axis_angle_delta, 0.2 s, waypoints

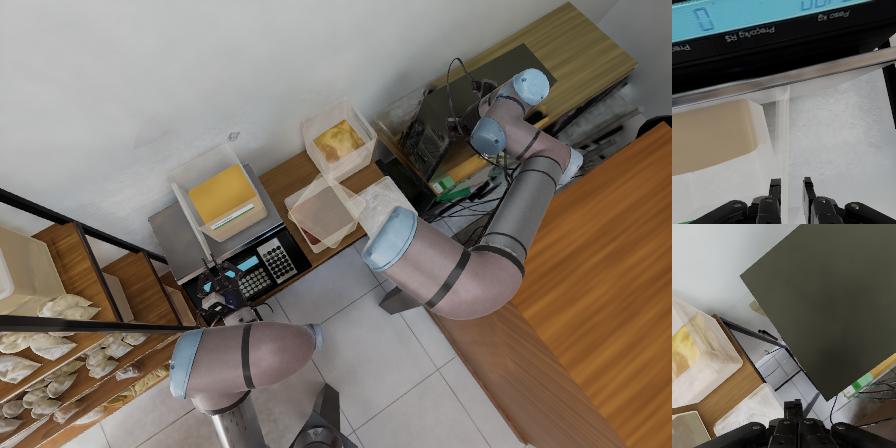R 217 -657 342, 31 -2 -95, -82 -51 -26, 1. L 567 66 284, 93 -36 -1, 35 91 22, 20. Camera 161 5 1268, 17 -23 -96, -80 -60 0

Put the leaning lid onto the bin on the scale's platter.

right position: -0.2 -0.2 0.2; rotation: -0.99 0.17 0.03 0.1; gripper: 0.0
left position: 0.7 -0.7 -0.5; rotation: -0.46 -0.89 -0.01 0.4; gripper: 2.1
